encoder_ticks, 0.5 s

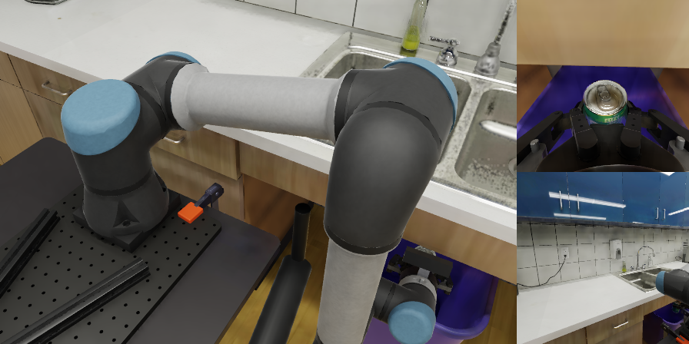R joints -268 -13 101 -174 -28 -95, 366 -504 -256, 88 6 -47, 7 -100 0, 54. Camera -345 -482 586, 63 37 -68, 51 -86 0
-1006,1901,3202,66,1730,965,54

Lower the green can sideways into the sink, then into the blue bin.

-1006,1899,3204,69,1726,966,85
